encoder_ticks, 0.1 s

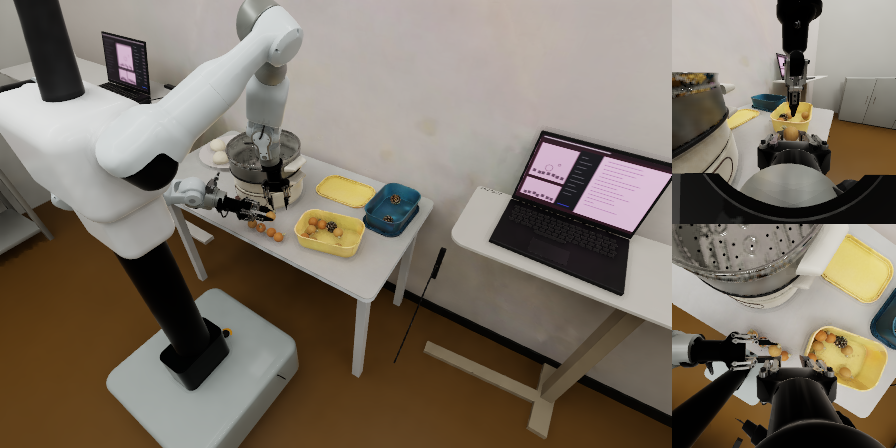R joints 60 71 -126 108 144 -29 17, 403 -146 139, 3 0 -100, 57 -82 2, 45. L joints 62 -65 10 -97 -8 7 19, 387 -112 92, 48 -82 -30, -87 -50 -1, 36. Camera -252 -836 913, 61 42 -68, 57 -82 0
2733,2860,614,3278,3689,1719,2239,45,2750,1306,2167,948,1957,2125,2262,36

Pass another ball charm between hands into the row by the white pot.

2735,2834,588,3274,3608,1732,2217,45,2755,1354,2146,955,1927,2091,2307,24
